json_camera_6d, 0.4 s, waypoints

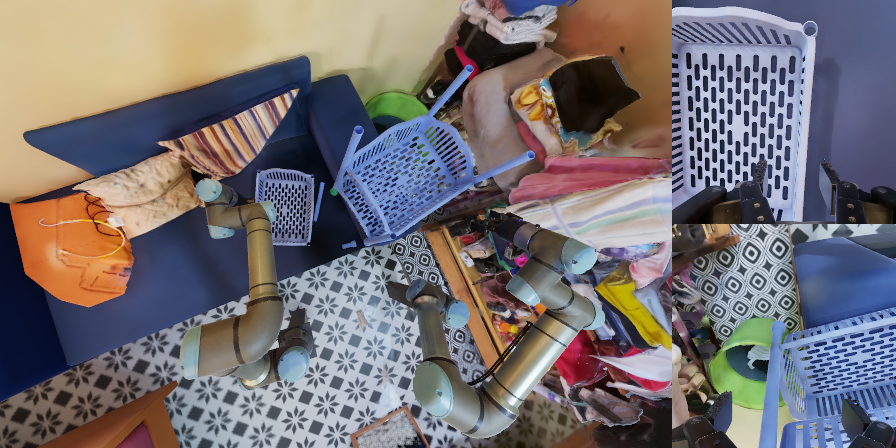R 510 -29 835, -22 -36 91, -97 22 -14, 88. L -407 -90 1071, 3 7 100, -100 0 3, 45. Camera 1334, 12 -14 -98
{"right": {"position": [0.510, -0.029, 0.835], "rotation": [0.147, 0.906, 0.396, -0.965, 0.219, -0.143], "gripper": 0.088}, "left": {"position": [-0.407, -0.090, 1.071], "rotation": [0.002, 0.998, -0.067, -1.000, 0.004, 0.028], "gripper": 0.045}}

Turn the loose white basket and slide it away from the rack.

{"right": {"position": [0.510, -0.029, 0.834], "rotation": [0.147, 0.906, 0.396, -0.965, 0.219, -0.143], "gripper": 0.088}, "left": {"position": [-0.431, -0.100, 1.213], "rotation": [-0.043, 0.988, -0.146, -0.996, -0.031, 0.082], "gripper": 0.046}}
